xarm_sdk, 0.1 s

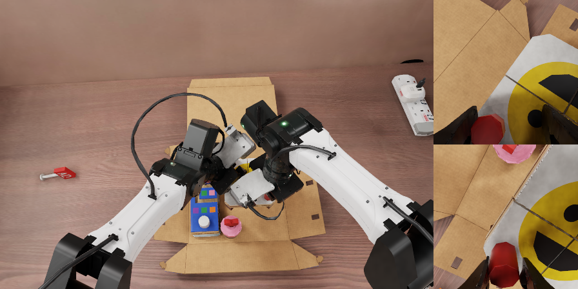R 301 -67 151, -3 3 -100, 86 50 -1, 21. L 373 6 141, 39 -55 -74, -82 -57 -1, 50. Camera 10 55 898, 49 -1 -87, -4 -100 -1
right.set_servo_cartesian([300.6, -66.6, 151.2, -179.5, -2.3, 120.2])
right.set_gripper_position(186)
left.set_servo_cartesian([373.2, 5.8, 140.8, -178.9, -42.5, -56.2])
left.set_gripper_position(443)

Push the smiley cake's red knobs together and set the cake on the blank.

right.set_servo_cartesian([298.2, -80.2, 155.3, -179.0, 0.2, 121.1])
right.set_gripper_position(0)
left.set_servo_cartesian([370.4, 25.6, 177.3, -178.4, -45.0, -56.0])
left.set_gripper_position(437)
